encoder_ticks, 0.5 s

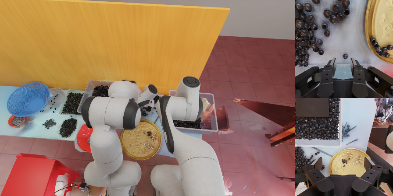R joints 0 -42 0 -154 1 112 44, 327 -150 322, 0 2 -100, -100 -1 0, 85. L joints 4 18 -13 -136 46 138 1, 473 132 63, -1 42 -91, -100 5 4, 30. Camera -84 -3 1178, 52 3 -86, 7 -100 1
2045,1574,2045,301,2055,3323,2549,85,2094,2253,1896,506,2571,3623,2055,30

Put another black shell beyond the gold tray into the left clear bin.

2045,1574,2045,301,2055,3323,2549,85,2087,2252,1901,513,2606,3613,2022,30
